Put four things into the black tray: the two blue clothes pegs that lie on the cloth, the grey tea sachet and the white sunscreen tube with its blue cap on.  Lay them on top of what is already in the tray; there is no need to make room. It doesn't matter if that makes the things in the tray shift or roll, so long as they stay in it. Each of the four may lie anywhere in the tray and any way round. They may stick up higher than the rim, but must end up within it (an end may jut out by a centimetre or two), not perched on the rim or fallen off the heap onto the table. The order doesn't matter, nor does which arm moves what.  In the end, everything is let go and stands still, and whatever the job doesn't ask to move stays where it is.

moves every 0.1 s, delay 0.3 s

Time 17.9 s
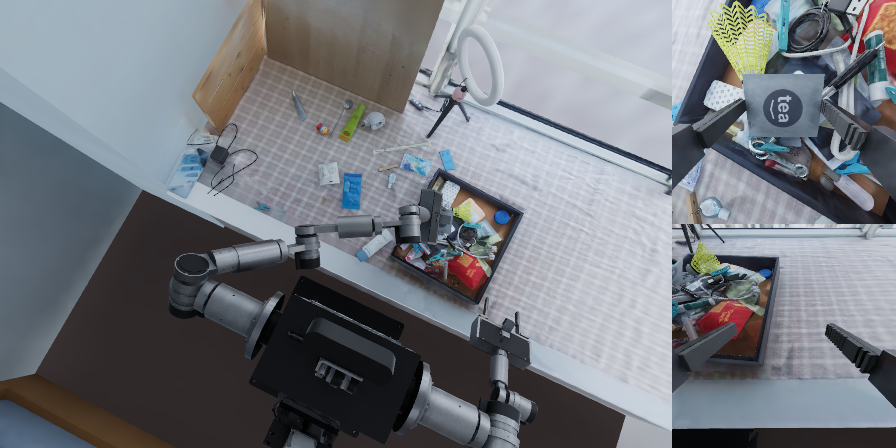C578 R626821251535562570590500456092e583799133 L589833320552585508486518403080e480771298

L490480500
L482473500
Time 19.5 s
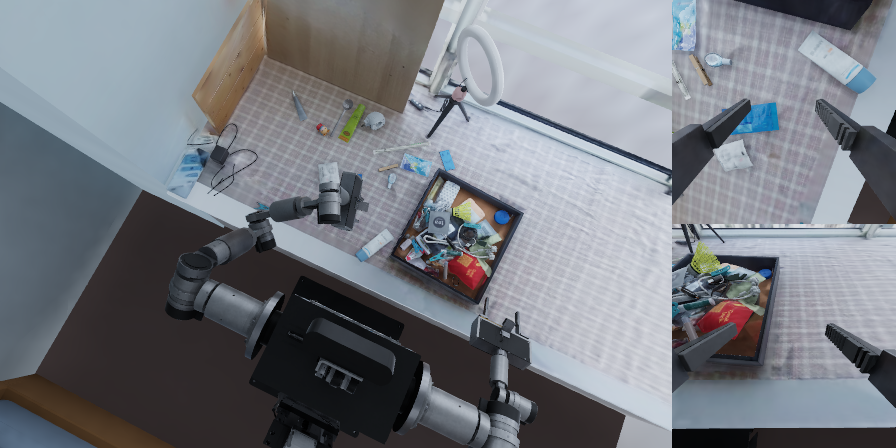C578 R626821251535562570590500456092e583799133 L519825327530595504479511403067e442793312

L438504508499502507493
L437504508499501508495
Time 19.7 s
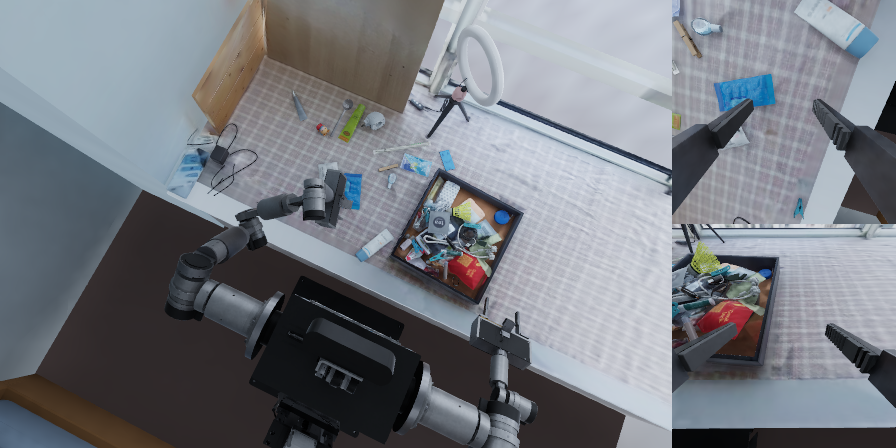C578 R626821251535562570590500456092e583799133 L502826329524597503477509403060e433795314

L436504507499501508492
L437504507499501507494
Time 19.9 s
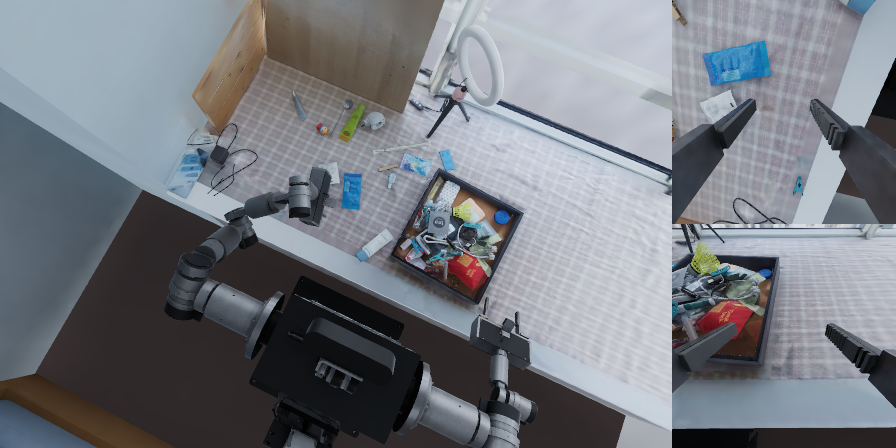C578 R626821251535562570590500456092e583799133 L489827331519598503475508403055e424796315

L438505507499501507492
L437506508499501508495
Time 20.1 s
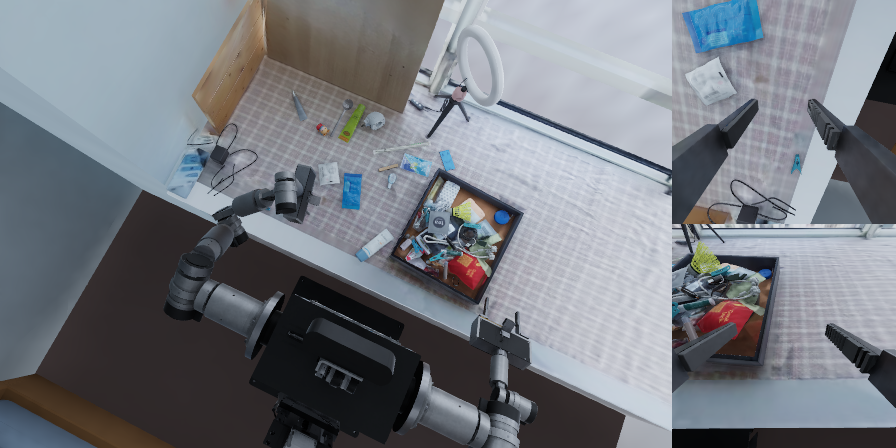C578 R626821251535562570590500456092e583799133 L475828333513599502474505404050e416796316

L442517507500501506500
L446528506500501505500
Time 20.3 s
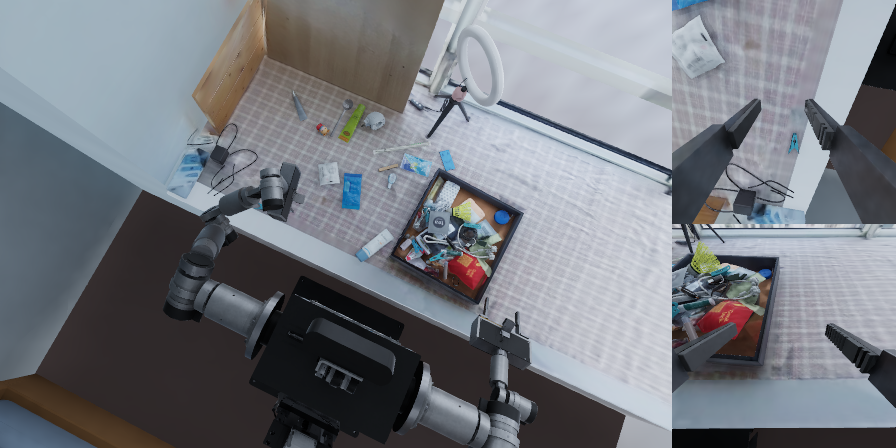C578 R626821251535562570590500456092e583799133 L462829335508600501473503404044e406795315

L463530503499500503500
L480527501
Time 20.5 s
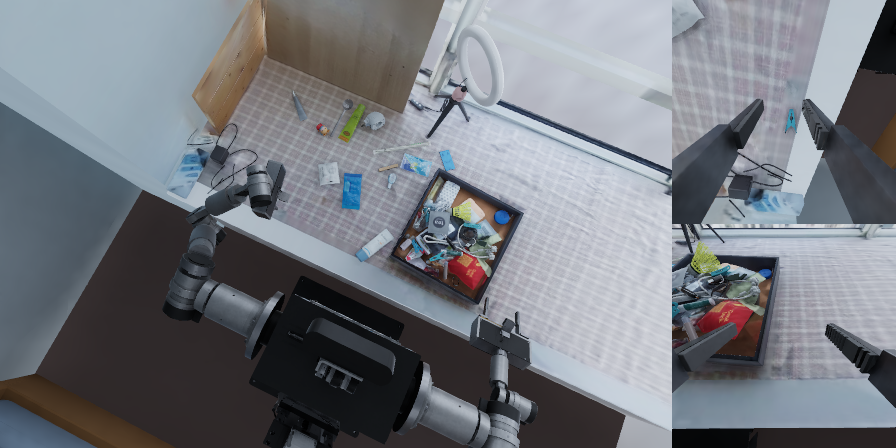C578 R626821251535562570590500456092e583799133 L449831336503600501471501404040e396794313

L492515500
L498504499
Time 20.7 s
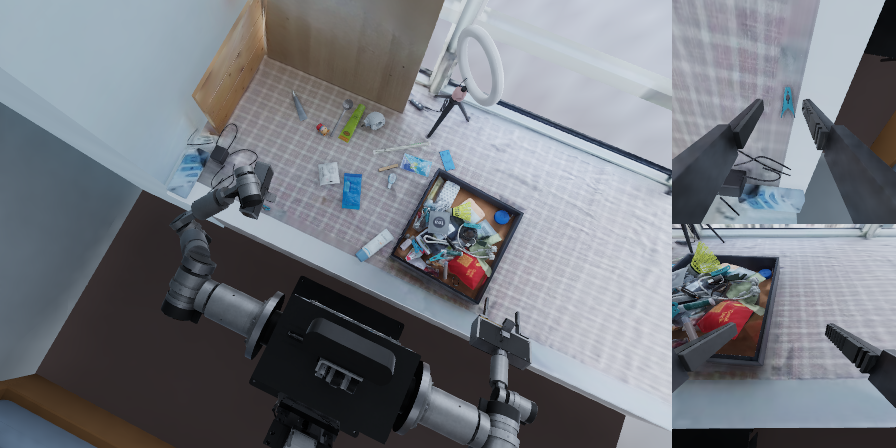C578 R626821251535562570590500456092e583799133 L438837338500600501471501404040e387794309

hold
hold
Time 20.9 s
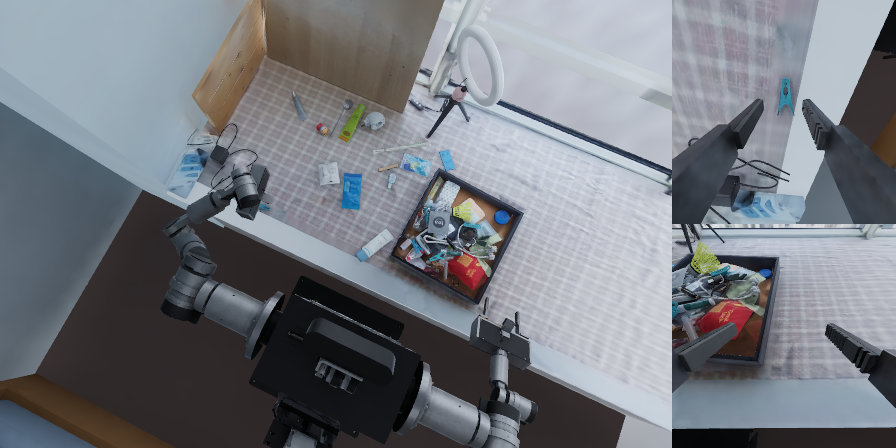C578 R626821251535562570590500456092e583799133 L435842338500600500471500404040e383795306

L499509500
L499518500500499500500
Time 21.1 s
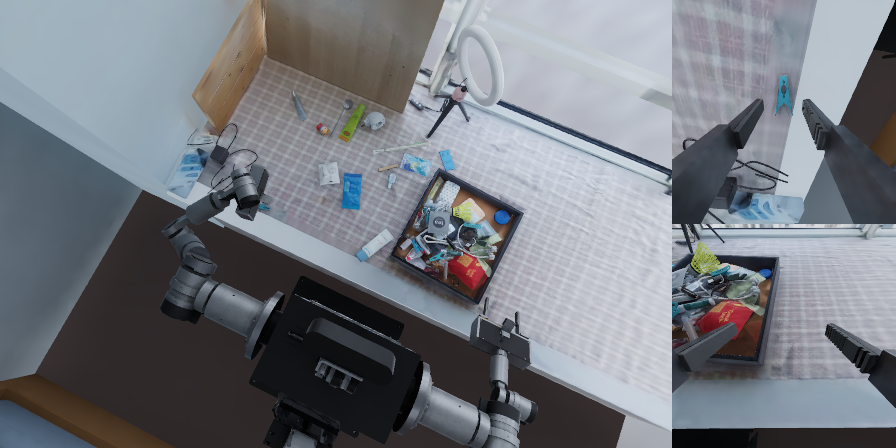C578 R626821251535562570590500456092e583799133 L435843337500600500471500404040e382795305

L499521500
L499520500
L499515500
